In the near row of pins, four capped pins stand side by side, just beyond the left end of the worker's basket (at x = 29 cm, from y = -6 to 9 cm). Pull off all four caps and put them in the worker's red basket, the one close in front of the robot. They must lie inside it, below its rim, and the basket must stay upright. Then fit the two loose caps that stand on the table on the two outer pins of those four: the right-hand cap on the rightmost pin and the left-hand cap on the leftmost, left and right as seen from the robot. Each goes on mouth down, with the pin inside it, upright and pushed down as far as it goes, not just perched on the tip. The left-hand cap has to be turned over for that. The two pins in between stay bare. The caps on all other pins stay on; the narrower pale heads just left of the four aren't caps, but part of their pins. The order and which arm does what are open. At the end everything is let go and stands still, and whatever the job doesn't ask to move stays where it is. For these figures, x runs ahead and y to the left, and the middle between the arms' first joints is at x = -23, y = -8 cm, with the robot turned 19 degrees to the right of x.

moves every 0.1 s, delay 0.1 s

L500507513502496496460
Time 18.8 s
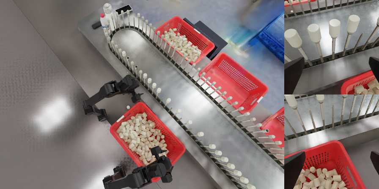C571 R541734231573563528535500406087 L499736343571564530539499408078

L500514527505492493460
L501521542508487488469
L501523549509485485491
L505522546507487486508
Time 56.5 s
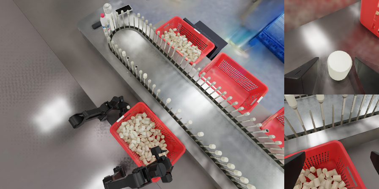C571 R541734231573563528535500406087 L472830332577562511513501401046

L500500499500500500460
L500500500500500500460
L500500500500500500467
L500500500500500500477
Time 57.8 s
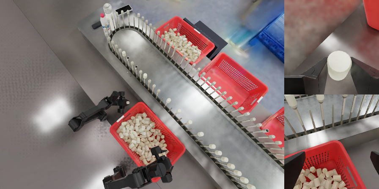C571 R541734231573563528535500406087 L474811342572567516488535407023

L525441511505508504490
L532443504496499500490
L535444499493493497490
L538445496490489496490
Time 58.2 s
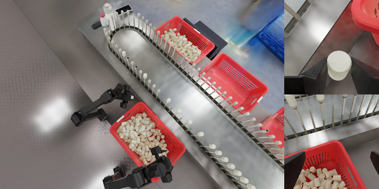C571 R541734231573563528535500406087 L486788344572568514485535407023

L538445495489488496490
L538446494488487495490
L539447494488486495490
L539446494488485494490
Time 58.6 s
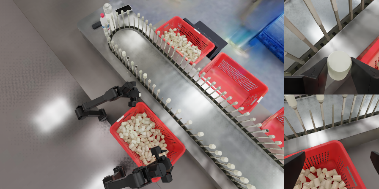C571 R541734231573563528535500406087 L502767342573567516503520402023

L539446493488484493490
L535452494489486493490
L532457494490487494490
L524469497493490495490
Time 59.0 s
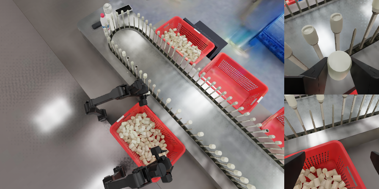C571 R541734231573563528535500406087 L518746339574563522526503404023

L518476496494493496490
L509489500497496498490
L503496500
hold
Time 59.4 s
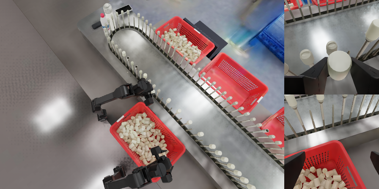C571 R541734231573563528535500406087 L522742338575562524531499405023

hold
hold
L507500504
L514499507
L519500509
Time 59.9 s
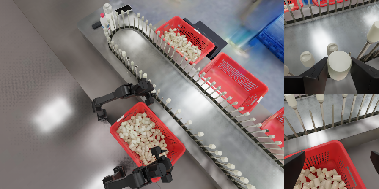C571 R541734231573563528535500406087 L525742341575562524532499405023

L520499511
L518499510
L515499508
L510500505
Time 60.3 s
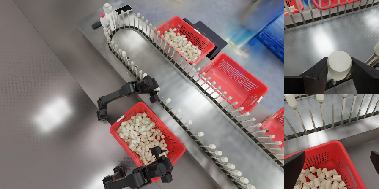C571 R541734231573563527535500406087 L532742344574562524532499405023

L506502503
L503504501
L501506500
L500510500
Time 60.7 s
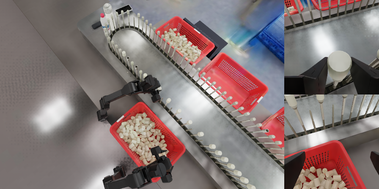C571 R541734231573563527535500406087 L533744345574562524531499405023

L500510500
L500512500
L500511500
L500509500
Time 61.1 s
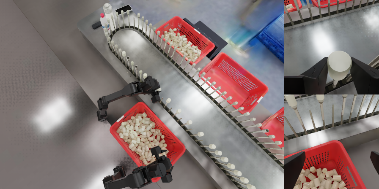C571 R541734231573563527535500406087 L533748344575562524531499405023

L500506500
L500504500
L500503500
L500503500
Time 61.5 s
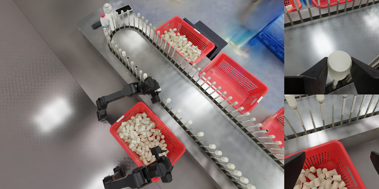C571 R541734231573563527535500406087 L533748344575561524531499405023

L500503500
L500502500
L500502500
hold
L500501500500500500518
L500501500500500500518
L500502500500500501517
hold
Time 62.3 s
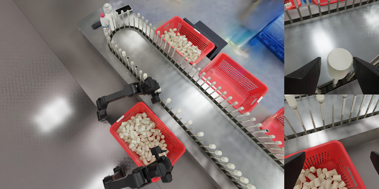C571 R541734231573563527535500406087 L533750344574563523531499405042

L500496500
L500497500
hold
hold
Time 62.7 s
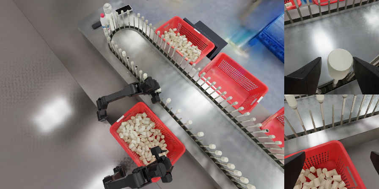C571 R541734231573563527535500406087 L533749344574563524531499405040

L489500496
L477501492
L463497491
L455493492500499499500
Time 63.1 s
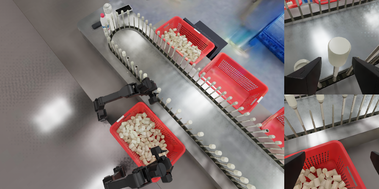C571 R541734231573563527535500406087 L525749342574562524531499405040

L450487495501497498540
L450484498501496498540
L461486499500497498532
L472490500500498499510
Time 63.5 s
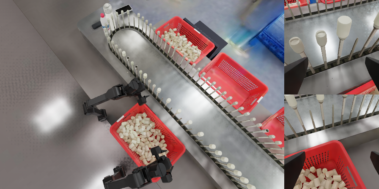C571 R541734231573563527535500406087 L506742341575559528535499406083

L487496499
L495499500
hold
hold
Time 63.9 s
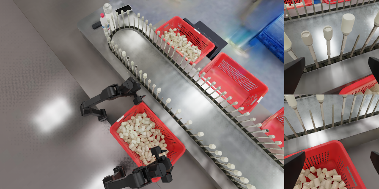C571 R541734231573563527535500406087 L503741341575559528536499407083

hold
hold
hold
hold
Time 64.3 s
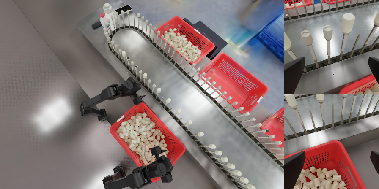C571 R541734231573563527535500406087 L503741341575559528536499407083

hold
hold
hold
hold
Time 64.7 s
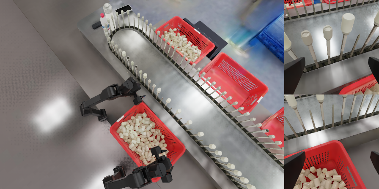C571 R541734231573563527535500406087 L503741341575559528536499407083

hold
hold
hold
hold
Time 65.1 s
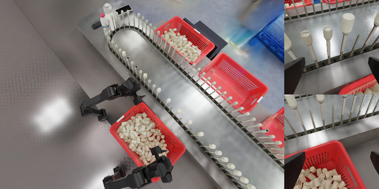C571 R541734231573563527535500406087 L503741341575559528536499407083

done
